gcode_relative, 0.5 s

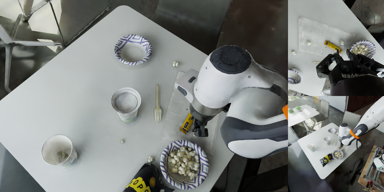R 488 100 81, -3 -2 -100, -50 87 0, 37. Camera 503 401 765, 23 -39 -89, -86 -51 1

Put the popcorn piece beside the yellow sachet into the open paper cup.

G91 G1 X-0.4 Y-0.1 Z-1.3 A0.3 B0.0 C0.1 S37.6
